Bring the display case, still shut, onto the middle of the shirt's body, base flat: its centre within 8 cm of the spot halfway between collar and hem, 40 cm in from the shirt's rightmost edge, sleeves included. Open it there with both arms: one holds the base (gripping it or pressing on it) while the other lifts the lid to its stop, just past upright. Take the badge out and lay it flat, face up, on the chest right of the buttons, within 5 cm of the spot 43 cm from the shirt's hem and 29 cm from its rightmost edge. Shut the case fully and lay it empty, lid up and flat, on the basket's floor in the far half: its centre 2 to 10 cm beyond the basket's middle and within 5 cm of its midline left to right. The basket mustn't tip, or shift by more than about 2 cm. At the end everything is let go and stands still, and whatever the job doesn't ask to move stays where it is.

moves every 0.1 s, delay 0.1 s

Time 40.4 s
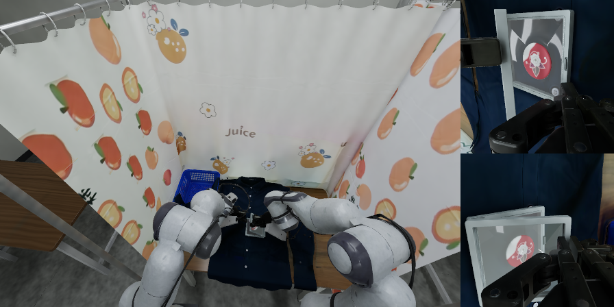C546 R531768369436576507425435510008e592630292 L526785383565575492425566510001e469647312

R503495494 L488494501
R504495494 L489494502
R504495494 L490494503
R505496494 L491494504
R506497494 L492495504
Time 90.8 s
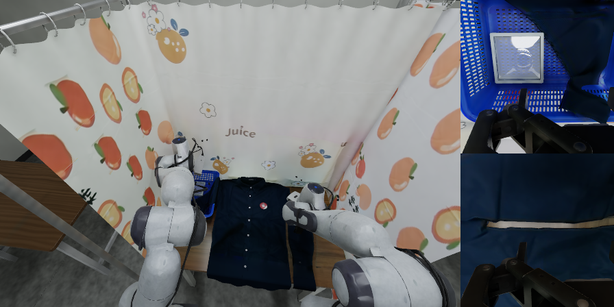C546 R590759366497600500486500401089e587624271 L440744425500600500491500400089e457642312

hold
L501501502
L501501502
L501501502
hold
L501501502
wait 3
L499500502
L499500502
L499500502
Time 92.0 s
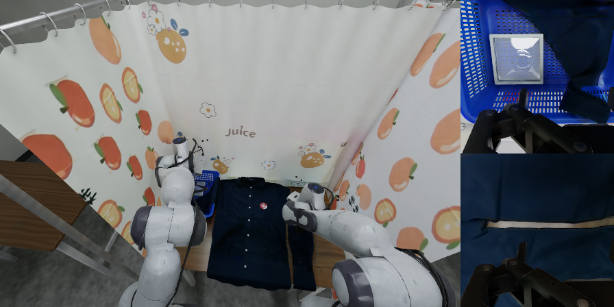C546 R590759366497600500486500401089e587624271 L441745425500600499490500400089e457642312

L499500502
L499500502
L499500502
L499500502
hold
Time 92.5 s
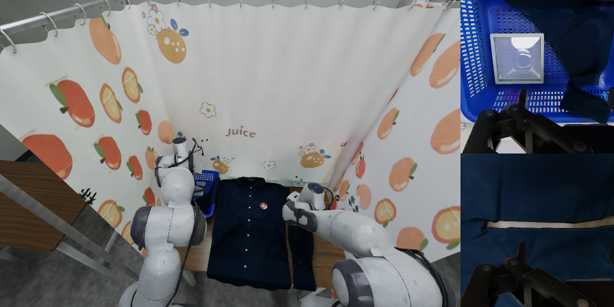C546 R590759366497600500486500401089e587624271 L440744425500600500490500400089e457642312

done
